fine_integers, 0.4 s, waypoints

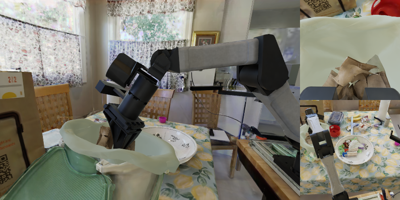R 544 133 190, 51 8 -86, -33 -90 -28, 8. Camera 423 456 405, 14 -97 -22, -99 -16 5
54358,13261,18988,-27970,5917,-7440,790

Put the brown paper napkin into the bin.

54594,13384,11605,-28269,6194,-6484,0
